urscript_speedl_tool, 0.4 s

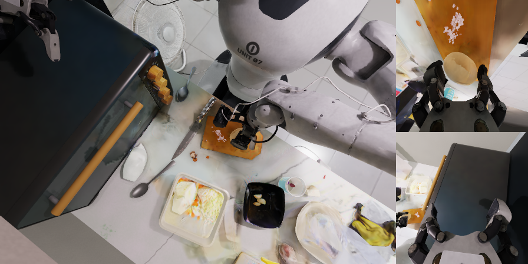R -334 338 219, -29 56 -77, -94 -2 33, 120. L 161 717 118, -15 97 -19, 41 24 88, 75. Camera 771, 0 98 19, 100 0 0

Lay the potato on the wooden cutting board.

speedl(in_tool([0.000, 0.000, 0.000, 0.00, 0.00, 0.00]), a=5) # right
rq_move(0) # right
speedl(in_tool([-0.002, 0.009, 0.032, 0.00, 0.00, 0.00]), a=5) # left
rq_move(181) # left
